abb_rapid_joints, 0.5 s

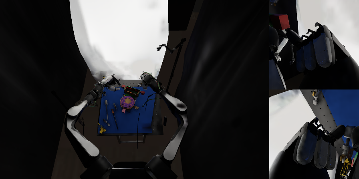R joints -3 -91 100 -33 -47 -26, 570 -113 103, -19 45 -87, -96 9 26, 11, tips 47 92 64, 49 54 69, 27 75 4, 40 74 -11, 54 71 -26. L joints 34 -80 107 20 -34 -14, 580 95 99, -16 -98 -10, 96 -18 22, 20, tips 31 -98 70, 28 -54 73, 13 -73 13, 26 -76 -3, 41 -77 -15. Camera -139 -24 1206, 53 0 -85, 0 -100 0
T_ROB_R: MoveAbsJ [-2.8,-91.3,100.3,-32.9,-47.2,-26.2], vmax, fine, tool0;
T_ROB_R: g_MoveTo 11.3;
T_ROB_R: Set_thumb [47.0,92.3,64.0];
T_ROB_R: Set_index [48.7,54.5,69.1];
T_ROB_R: Set_middle [27.2,74.8,3.5];
T_ROB_R: Set_ring [40.2,74.4,-10.9];
T_ROB_R: Set_little [53.9,71.0,-25.8];
T_ROB_L: MoveAbsJ [34.0,-79.8,107.4,19.7,-34.3,-13.9], vmax, fine, tool0;
T_ROB_L: g_MoveTo 20.1;
T_ROB_L: Set_thumb [30.5,-97.9,70.4];
T_ROB_L: Set_index [27.9,-53.9,72.6];
T_ROB_L: Set_middle [13.2,-72.9,13.5];
T_ROB_L: Set_ring [26.3,-76.2,-2.5];
T_ROB_L: Set_little [41.4,-76.9,-14.5];

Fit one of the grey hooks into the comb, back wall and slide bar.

T_ROB_R: MoveAbsJ [1.3,-88.0,96.7,-21.6,-54.6,-23.7], vmax, fine, tool0;
T_ROB_R: g_MoveTo 0.0;
T_ROB_L: MoveAbsJ [37.2,-66.8,85.3,7.8,-42.5,-1.5], vmax, fine, tool0;
T_ROB_L: g_MoveTo 31.0;
T_ROB_L: Set_thumb [30.1,-100.5,71.1];
T_ROB_L: Set_index [28.2,-51.8,73.4];
T_ROB_L: Set_middle [13.2,-72.9,13.4];
